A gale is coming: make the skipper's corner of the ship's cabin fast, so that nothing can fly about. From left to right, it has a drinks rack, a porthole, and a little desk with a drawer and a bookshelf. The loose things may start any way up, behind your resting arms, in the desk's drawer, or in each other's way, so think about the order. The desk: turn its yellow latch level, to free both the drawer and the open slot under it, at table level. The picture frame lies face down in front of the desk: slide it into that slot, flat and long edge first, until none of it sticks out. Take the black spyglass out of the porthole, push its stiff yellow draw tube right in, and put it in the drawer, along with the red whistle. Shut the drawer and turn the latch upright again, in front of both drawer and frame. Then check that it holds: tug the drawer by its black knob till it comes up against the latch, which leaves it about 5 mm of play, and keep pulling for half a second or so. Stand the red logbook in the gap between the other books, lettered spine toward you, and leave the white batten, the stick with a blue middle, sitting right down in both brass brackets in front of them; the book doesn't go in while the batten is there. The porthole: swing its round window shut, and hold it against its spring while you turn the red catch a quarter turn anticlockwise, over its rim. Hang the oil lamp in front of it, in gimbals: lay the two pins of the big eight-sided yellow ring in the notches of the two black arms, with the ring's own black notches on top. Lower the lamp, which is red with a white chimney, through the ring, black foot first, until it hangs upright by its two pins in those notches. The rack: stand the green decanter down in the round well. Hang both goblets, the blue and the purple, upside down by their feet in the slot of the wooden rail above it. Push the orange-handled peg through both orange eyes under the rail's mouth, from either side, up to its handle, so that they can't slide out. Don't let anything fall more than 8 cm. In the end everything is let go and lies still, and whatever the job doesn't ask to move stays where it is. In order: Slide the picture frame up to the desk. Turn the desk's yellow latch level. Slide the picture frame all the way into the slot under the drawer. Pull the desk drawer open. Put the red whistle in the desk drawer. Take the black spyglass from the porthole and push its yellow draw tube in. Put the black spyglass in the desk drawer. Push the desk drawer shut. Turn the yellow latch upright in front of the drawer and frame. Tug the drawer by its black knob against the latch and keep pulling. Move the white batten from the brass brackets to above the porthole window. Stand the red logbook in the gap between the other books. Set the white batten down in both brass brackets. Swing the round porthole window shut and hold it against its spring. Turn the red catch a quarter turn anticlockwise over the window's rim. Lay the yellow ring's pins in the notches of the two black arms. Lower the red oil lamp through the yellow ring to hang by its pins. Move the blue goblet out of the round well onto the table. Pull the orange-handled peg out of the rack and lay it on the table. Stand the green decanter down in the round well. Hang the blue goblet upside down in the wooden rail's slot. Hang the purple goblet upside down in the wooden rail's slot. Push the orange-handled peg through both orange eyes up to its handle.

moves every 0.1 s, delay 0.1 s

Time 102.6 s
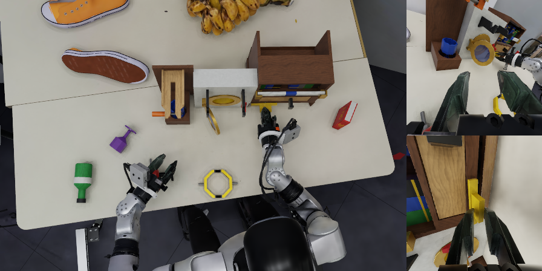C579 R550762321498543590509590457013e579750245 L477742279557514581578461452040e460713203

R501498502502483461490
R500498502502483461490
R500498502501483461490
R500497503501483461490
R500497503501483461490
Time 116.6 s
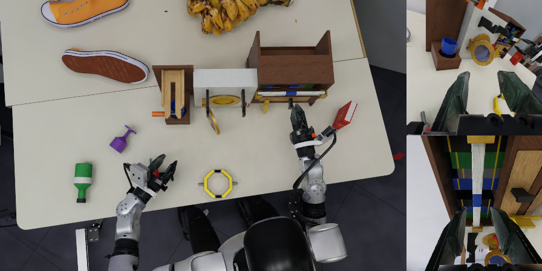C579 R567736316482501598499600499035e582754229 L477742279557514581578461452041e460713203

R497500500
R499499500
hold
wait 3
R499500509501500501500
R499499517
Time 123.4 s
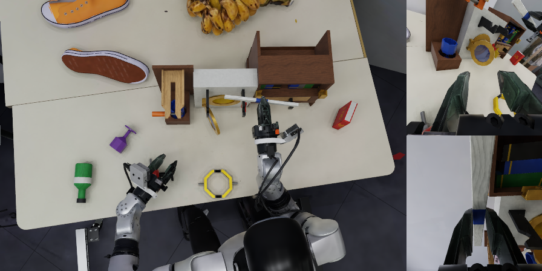C579 R541714315493492599491599507016e562750243 L477742279557514581578461452041e460713203

R483501496e492497503 Le500500500
R490501498e499497505 Le500500500
Re507499508 Le500500500
R485499496499500500490
R485500496e493496504 Le500500500
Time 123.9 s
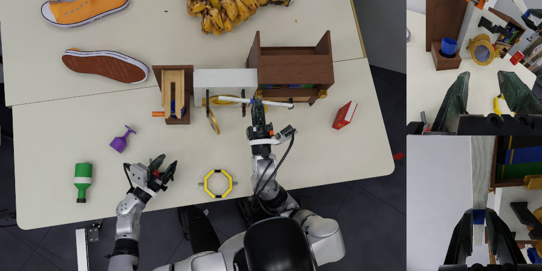C579 R536713314492494600490599505016e561749246 L477742279557514581578461452041e460713203

R491500498e498497506 Le500500500
Re507498509 Le500500500
R485500496499500500490
R485500496
R491501498e495497502 Le500500500
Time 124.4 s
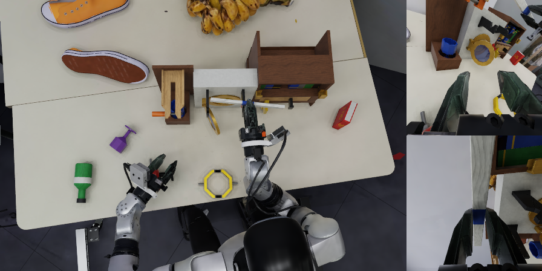C579 R530713312491495599489599504016e560747248 L477742279557514581578461452041e460713203

R487507501499499497490
R487507501499499497490e498497505 Le500500500
R480511502498498496490
R488507502499499497490e499497506 Le500500500
R484510502498498497490
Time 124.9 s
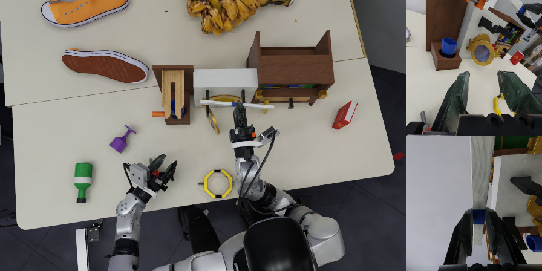C579 R524715312489497599492600502016e557746249 L477742279557514581578461452041e460713203

R487507501499498498490
R492511506499497498490
R500511510500498498490
R502511511500498498490
R503511509499498498490
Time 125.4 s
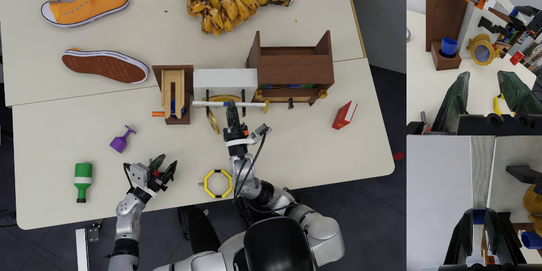C579 R520718314485498599495600501016e557745250 L477742279557514581578461452041e460713203

R503510508
R503509507
R504508508500499499490
R505508508
R504507507
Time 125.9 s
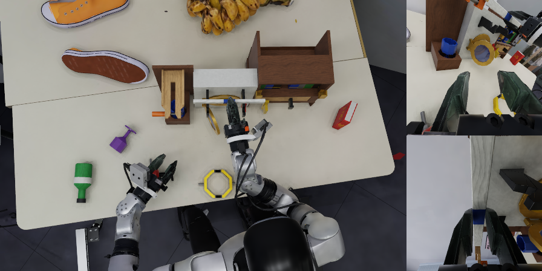C579 R520722317482499598497600501016e560746251 L477742279557514581578461452041e460713203

R503505504
R503504503
R503503502
R503502502
R503502502
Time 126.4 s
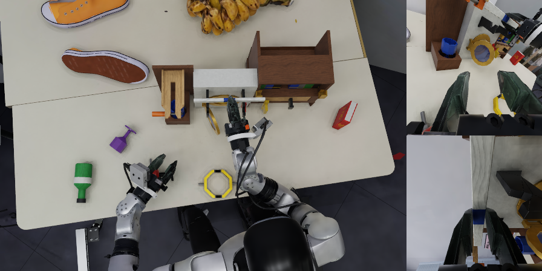C579 R520723318481499598497600501016e560746251 L477742279557514581578461452041e460713203

R503502502
R503501501
R502501501
hold
hold
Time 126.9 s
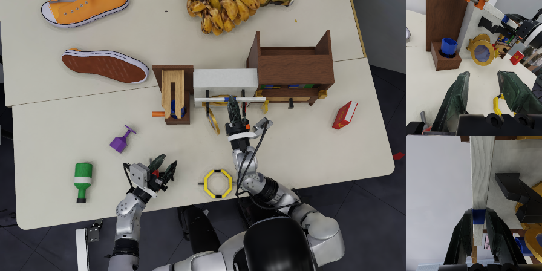C579 R521723319482499598497600500016e561746251 L477742279557514581578461452041e460713203

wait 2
R501501499499500499490
R502502498
R502504498
R500504498
R499504498
R499505499
